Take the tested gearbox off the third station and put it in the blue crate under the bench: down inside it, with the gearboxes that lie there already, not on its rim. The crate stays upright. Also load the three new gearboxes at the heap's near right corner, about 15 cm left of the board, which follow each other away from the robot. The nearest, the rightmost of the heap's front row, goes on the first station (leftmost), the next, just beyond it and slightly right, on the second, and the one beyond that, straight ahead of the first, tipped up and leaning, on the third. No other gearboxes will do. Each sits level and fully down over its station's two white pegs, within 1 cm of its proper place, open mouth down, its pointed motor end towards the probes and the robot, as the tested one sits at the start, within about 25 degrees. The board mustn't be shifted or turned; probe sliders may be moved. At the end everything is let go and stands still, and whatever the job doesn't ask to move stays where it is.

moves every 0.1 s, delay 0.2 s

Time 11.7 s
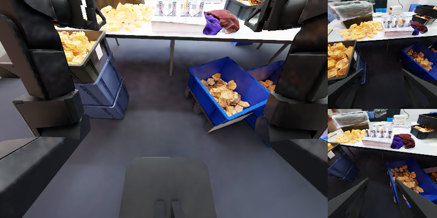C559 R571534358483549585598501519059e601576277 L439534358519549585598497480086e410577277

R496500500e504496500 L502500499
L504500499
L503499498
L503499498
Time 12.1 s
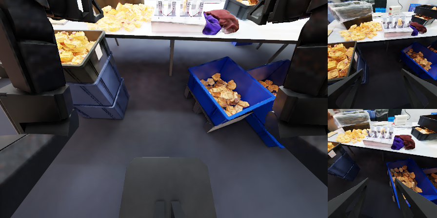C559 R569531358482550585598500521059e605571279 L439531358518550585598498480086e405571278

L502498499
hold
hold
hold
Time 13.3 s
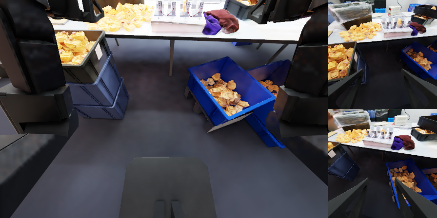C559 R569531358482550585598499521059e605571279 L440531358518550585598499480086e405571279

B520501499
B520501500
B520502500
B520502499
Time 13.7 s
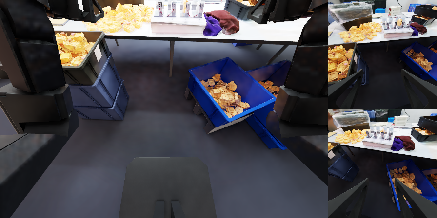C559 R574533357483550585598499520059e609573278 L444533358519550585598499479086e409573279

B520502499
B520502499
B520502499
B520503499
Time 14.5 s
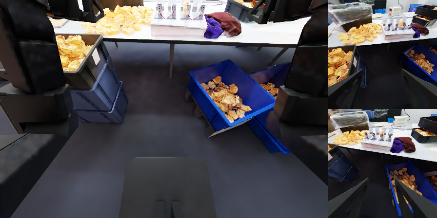C560 R576535359482550585598499521059e612575280 L446535359518550585598499480086e411575280

B520502499
B520502499
B520503499
B520503499
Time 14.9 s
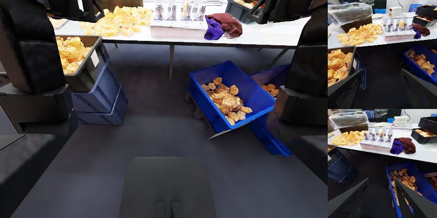C560 R571535358483550585598499519059e606575278 L442535360519550584598499478086e405576282

B520503499
B520503499
B519502499
B519502499
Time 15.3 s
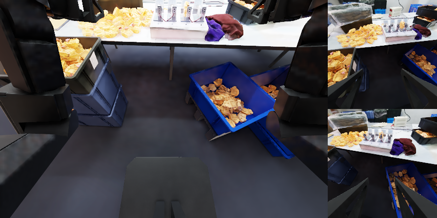C560 R571532354482550585598499521059e607572276 L441532355518550585598499480086e406573276

B519502499
B520503499
B520503499
B520503499
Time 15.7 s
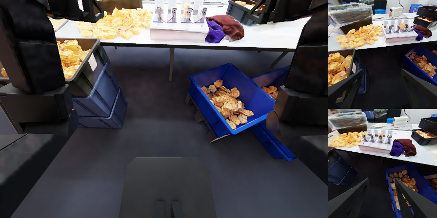C560 R573533356483550585598499520059e608573277 L443533357519550585598499479086e408573278

B520503499
B520503499
B520503499
B520502499
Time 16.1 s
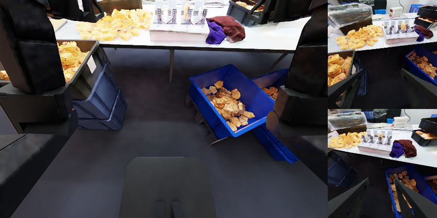C560 R571533356483550585598499520059e606573277 L441533357519550585598499479086e406573278

B520502499
B520502499
B520502499
B520503499
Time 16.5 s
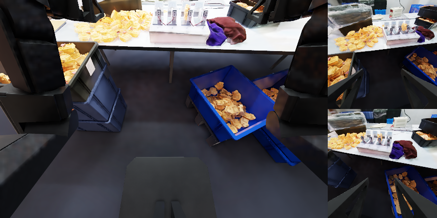C560 R575533356484550585598499519059e610573276 L445533358520550584598499478086e409573280

B520503499
B520503499
B520503499
B520503499
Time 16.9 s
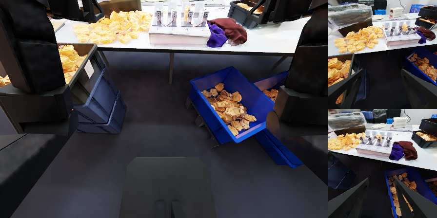C560 R574531359483550585598499521059e609571280 L444531360519550585598499479086e409571281

B520502499
B520502499
B520502499
B520503499
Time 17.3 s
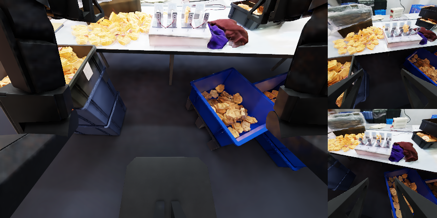C560 R575533355483550585598499520059e610573276 L445533357519550585598499478086e409573279

B520503499
B520503499
B520503499
B520502499
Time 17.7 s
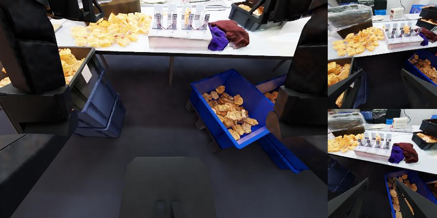C559 R573530357485550585598499518059e607570277 L443530361521550584597499477086e406570283

B520502499
B519502499
B519503499
B519503499
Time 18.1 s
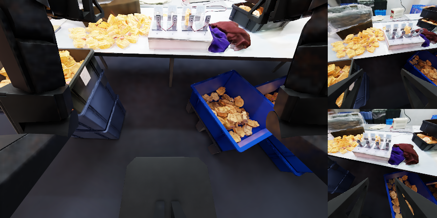C560 R573534354483550585598499520059e608574275 L443534356519550585598499479086e408574278

B520503499
B520503499
B520502499
B520502499
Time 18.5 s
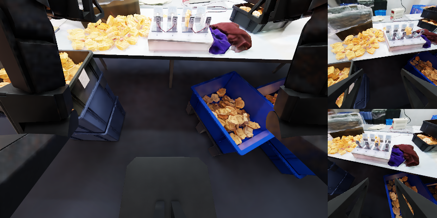C560 R570536355482550585598499521059e606576276 L441536355518550585598499480086e406576276

B520502499
B520503499
B520503499
B520503499
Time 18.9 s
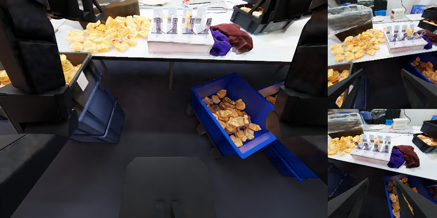C560 R574531354483550585598499519059e609571275 L444531356519550584598499478086e408571278

B520503499
B520502499
B520502499
B520502499
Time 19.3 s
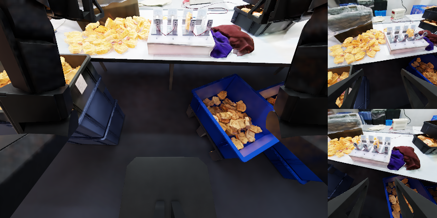C560 R574534355484550585598499519059e608574275 L444534358520550584597499478086e407574280

B520502499
B520503499
B520503499
B520503499
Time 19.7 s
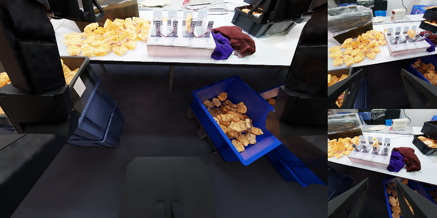C560 R570529355483550585598499520059e605569276 L440529357519550585598499479086e404569278

B520503499
B520503499
B519502499
B519502499
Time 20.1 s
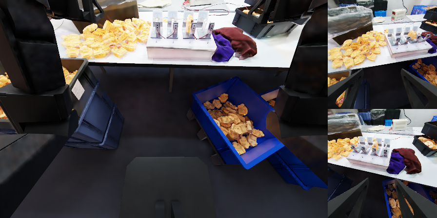C560 R573531357483550585598499520059e608571278 L443531359519550585598499479086e407571280

B519502499
B520502499
B520503499
B520503499
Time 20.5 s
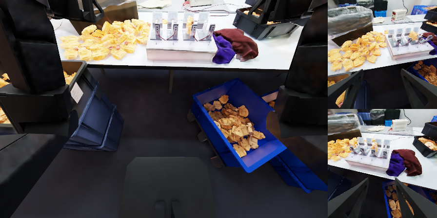C559 R575531356484550585598499519059e609571277 L445531359520550584598499478086e409572280

B520503499
B520503499
B520502499
B520502499
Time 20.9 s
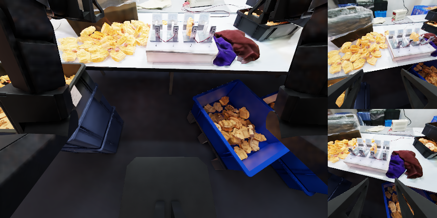C560 R573534355483550585598499520059e608573276 L444533357519550584598499478086e408574279

B520502499
B520503499
B520503499
B520503499
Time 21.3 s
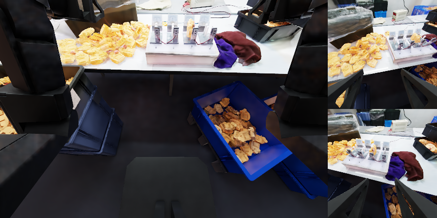C560 R576534354483550585598499520059e611574275 L446534355519550585598499479086e411574276

B520503499
B520502499
B520502499
B520502499
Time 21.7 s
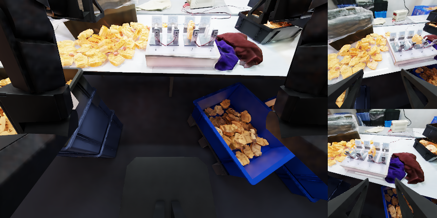C560 R572532356483550585598499520059e608572277 L442532357519550585598499479086e407572278

B520502499
B520503499
B520503499
B520503499
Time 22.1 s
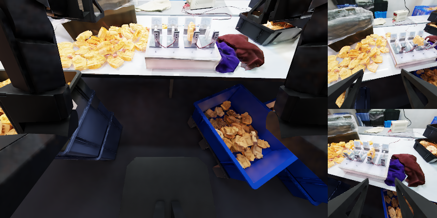C559 R571538357482550585598499521059e606578278 L441538358518550585598499479086e406578279

B519503499
B519502499
B519502499
B520502499
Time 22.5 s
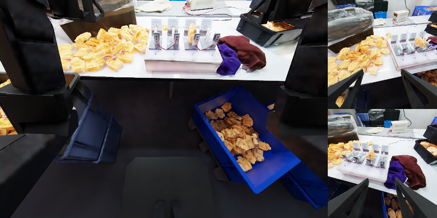C560 R571534359482550585598499521059e607574280 L441534360518550585598499480086e406574281

B520502499
B520503499
B520503499
B520503499
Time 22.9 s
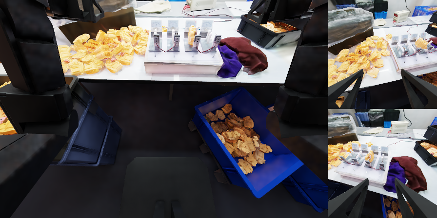C559 R571536359483550585598499520059e606576280 L442536361519550585598499479086e406576282

B520503499
B520502499
B520502499
B520502499
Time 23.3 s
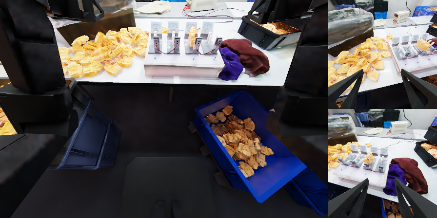C559 R573532357483550585598499521059e609572278 L443532358519550585598499479086e408572279

B520502499
B520502499
B520503499
B520503499
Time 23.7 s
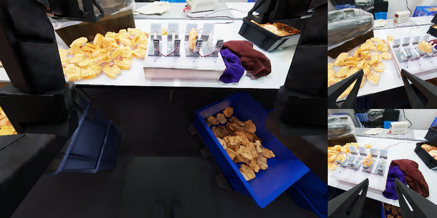C560 R575531358483550585598499520059e611571279 L445531359519550585598499479086e410571281

B520503499
B520503499
B520502499
B520502499
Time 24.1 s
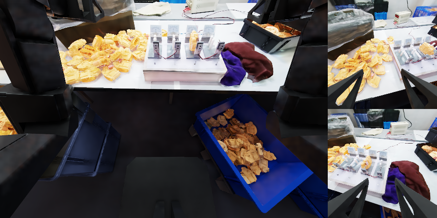C560 R575534350483550585598499520059e611574271 L446534352519550585598499479086e410575273

B520502499
B520502499
B519502499
B519502499
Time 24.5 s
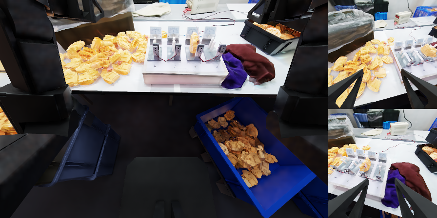C560 R573532359483550585598499520059e609572280 L444532360519550585598499479086e408572282

B519503499
B520503499
B520503499
B520503499
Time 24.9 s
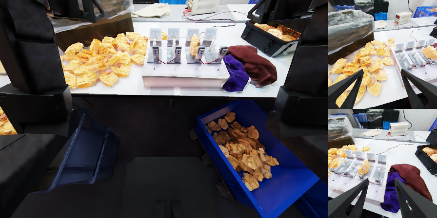C560 R570534356483550585598499520059e605574277 L440534357519550585598499479086e404574279

B520502499
B520502499
B520502499
B520502499
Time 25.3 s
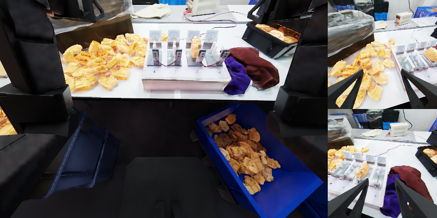C560 R572531355482550585598499521059e607571276 L442531356519550585598499479086e407572277

B520502499
B520502499
B520502499
B520502499
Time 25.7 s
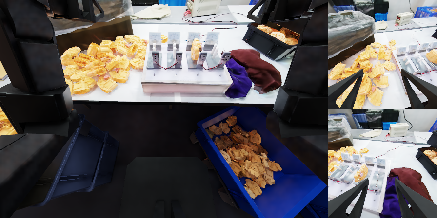C559 R572530360482550585598499521059e608570281 L442530361518550585598499479086e407571282

B520502499
B520503499
B520503499
B520503499
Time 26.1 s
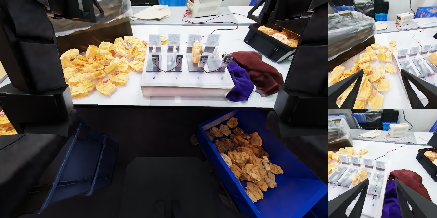C560 R572533356483550585598499520059e607573277 L442533357519550585598499479086e407573279

B520502499
B519502499
B519502499
B519502498
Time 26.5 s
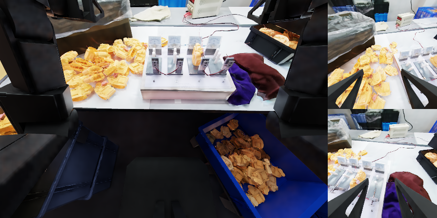C560 R575534356483550585598499520059e610574277 L445533357519550585598499479086e409574279

B520502499
B520502499
B515502499
B510502499
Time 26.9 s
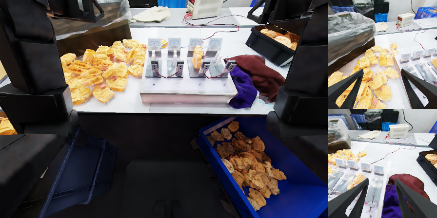C559 R568533358482550585598499521059e604573279 L439533358518550585598499480086e404574279

B505502499
hold
hold
hold
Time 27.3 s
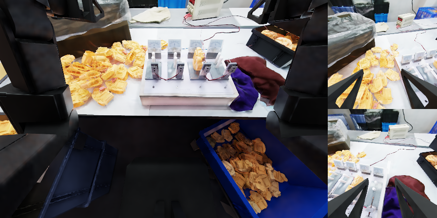C560 R572532352484550585598499519059e606572273 L442532356520550584597499477086e405573277

hold
R494504501496501500500 L498507500499506504500
R489507501491502500500 L496513501499512507500
R481509501485502496500e545428511 L485523503497517512500e455476475
R481510501481504493500e542406518 L482535505494522516500e447465471
R480511502480504491500 L474543506493521521500
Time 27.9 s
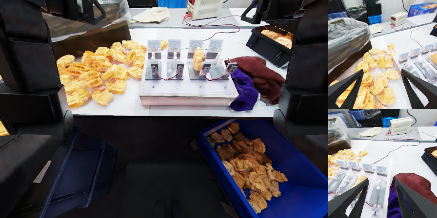C560 R567535353482558580598506517059e610563275 L445532355531549582592506461086e401570275

R477515504480504494500 L480539507493523517500
R475518505479504495500 L483537508493523516500e479465498
R477516506479504495500e478436527 L478531510495522516500e483462505
R473512507480504495500 L475531509495522517500
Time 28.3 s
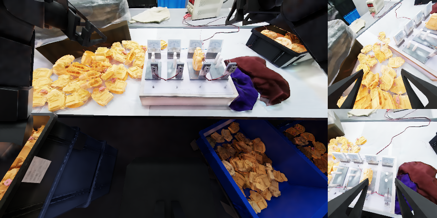C560 R557540352489579560599505511059e618530285 L441546355545562564566526429086e386558268

R473512507481504495500 L480533509494522515500
R471516506479504497500 L483533509493522515500
R474514508479506496500e456460522 L485532510494522516500
R479518511483506496500e459475519 L497538507485519510500
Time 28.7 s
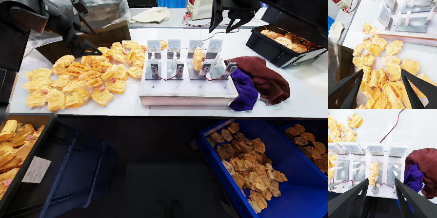C560 R545546353494594533600504506059e607510294 L435558356547577543525535410086e383545273

R484524516489505496500 L506543503476514506500e525461541
R491530511492503499500 L502540503477505506500e523460535
R497532508495502499500 L501528500480498504500
R501521503497501500500e494502503 L498517499489498502500
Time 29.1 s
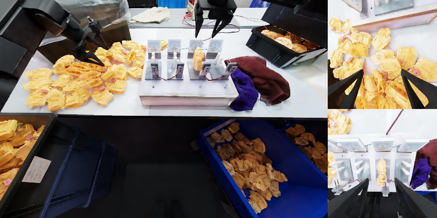C560 R537552356499599513600501500059e593501302 L436573357544589513494517402086e391534286

R499509501e496495501 L496510501496499503500
R501500502
R499496503 L501499502
R498498502 L501499501
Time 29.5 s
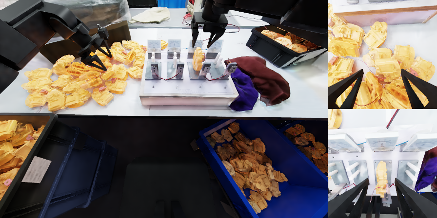C560 R537560357499600508600501499059e591504303 L435579357542591501495504400086e395527292

R499499502
R498499502
R499499501
R499499501
